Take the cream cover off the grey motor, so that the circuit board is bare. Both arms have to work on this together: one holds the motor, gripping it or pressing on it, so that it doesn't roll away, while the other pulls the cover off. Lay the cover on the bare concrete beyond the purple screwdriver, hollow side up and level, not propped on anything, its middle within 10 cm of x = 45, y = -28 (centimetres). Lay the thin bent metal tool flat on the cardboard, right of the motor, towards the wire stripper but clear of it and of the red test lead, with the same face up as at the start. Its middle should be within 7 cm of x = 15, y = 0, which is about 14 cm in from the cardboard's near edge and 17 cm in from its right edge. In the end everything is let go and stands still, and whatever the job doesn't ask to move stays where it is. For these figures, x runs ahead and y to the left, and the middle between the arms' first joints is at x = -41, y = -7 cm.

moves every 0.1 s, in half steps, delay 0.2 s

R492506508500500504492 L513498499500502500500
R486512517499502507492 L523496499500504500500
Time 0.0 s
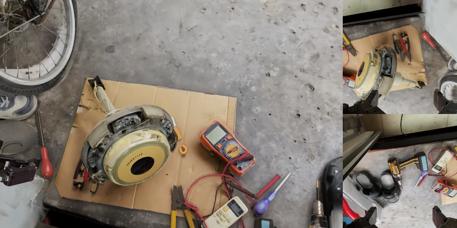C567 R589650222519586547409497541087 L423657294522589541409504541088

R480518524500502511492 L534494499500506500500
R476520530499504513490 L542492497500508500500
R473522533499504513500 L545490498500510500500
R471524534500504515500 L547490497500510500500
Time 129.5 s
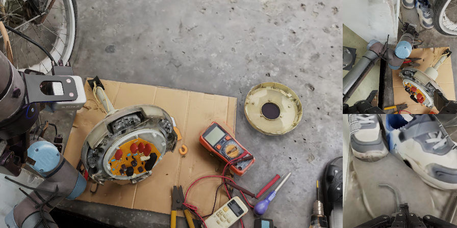C567 R372756333443573538555500583000 L444627293493600505523497597088

R498494494
R497494497
R497494497
R497494497
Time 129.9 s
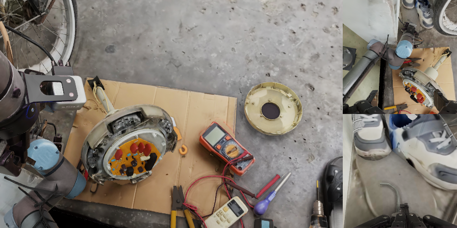C567 R371756332443574535553500585000 L444627293493600505523497597088

R497494499
R497494499
R497494499
R497494499
R497492499
R497490499
R497488499
R498486501
R498484501
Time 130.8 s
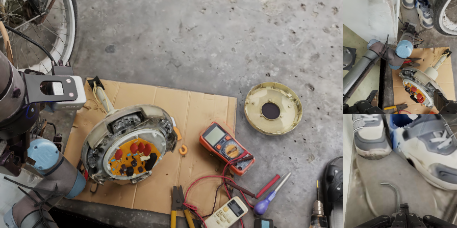C567 R371756332444575535553500585000 L444627293493600505523497597088

R499484503
R499484503501502502500
R499484503
R500484504
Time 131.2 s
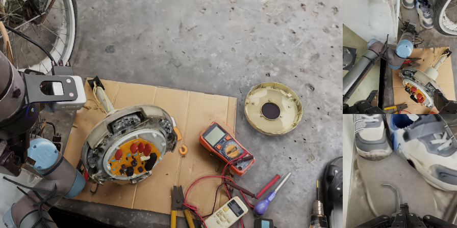C567 R371755332444575535553500585000 L444627293493600505523497597088

R500486504
R499486503
R500486504
R500486504501502502500
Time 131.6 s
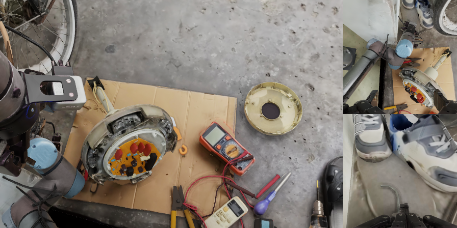C567 R371754332444575535553500585000 L444627293493600505523497597088

R499488503502502504514
R496490502502500504510
R494490502504498505510
R494494501504496505510
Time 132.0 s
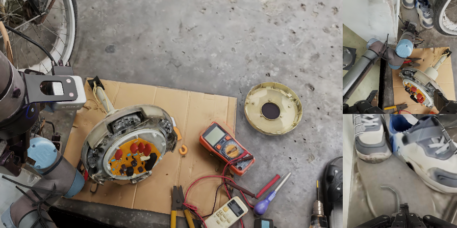C567 R371753332443574536554500584000 L444627293493600505523497597088

R494496501504496505500
R494500501502496506500
R494504501502496504500
R494506501502496504511
